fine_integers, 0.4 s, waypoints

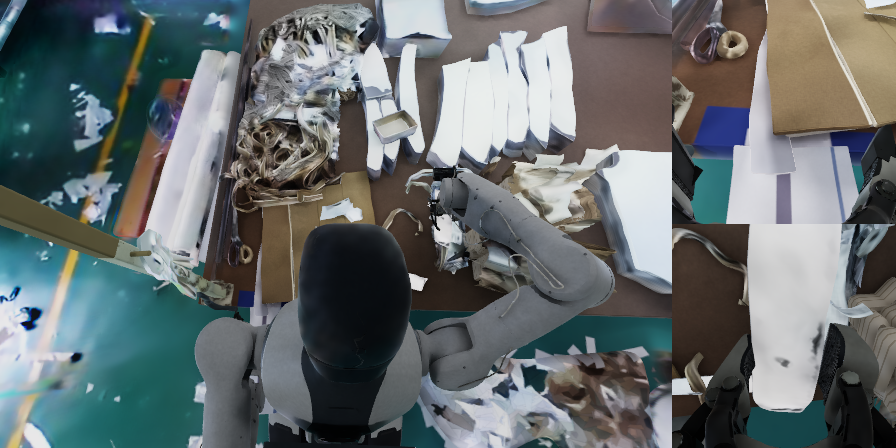R 422 -323 161, 18 -11 -98, -2 -99 11, 51. L 99 264 71, 99 0 -17, 0 -100 1, 121. Camera 22 9 1166, 33 2 -94, 3 -100 -1
42232,-32317,16105,30170,-207,2694,5145,9900,26435,7101,24000,100,20236,12060

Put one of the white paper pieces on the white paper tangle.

42538,-34927,13174,30226,-616,2722,1083,9900,26441,7101,23998,109,20243,12060
